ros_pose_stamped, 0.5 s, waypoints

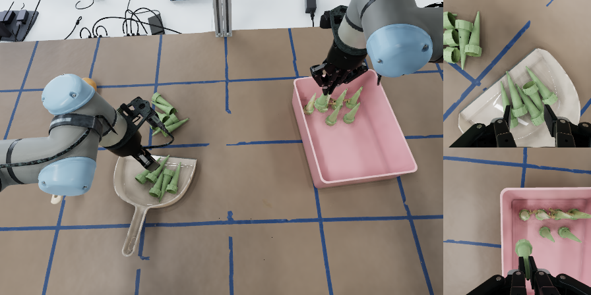R 604 -263 193, 0 3 -100, 10 -99 -3, 10. L 462 200 111, 1 -18 -98, -74 -67 12, 48. Camera 177 -14 797, 42 3 -91, -2 -100 -5
right_pose: {position: {x: 0.6040, y: -0.2629, z: 0.1935}, orientation: {x: -0.999, y: -0.048, z: 0.000, w: 0.015}}
right_gripper: {position: 0.0097}
left_pose: {position: {x: 0.4618, y: 0.2005, z: 0.1114}, orientation: {x: 0.912, y: -0.400, z: 0.040, w: 0.084}}
left_gripper: {position: 0.0485}

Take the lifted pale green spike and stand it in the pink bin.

right_pose: {position: {x: 0.6071, y: -0.2700, z: 0.1955}, orientation: {x: -0.999, y: -0.051, z: 0.000, w: -0.001}}
right_gripper: {position: 0.0000}
left_pose: {position: {x: 0.4375, y: 0.2537, z: 0.0936}, orientation: {x: 0.954, y: -0.300, z: 0.000, w: 0.001}}
left_gripper: {position: 0.0484}
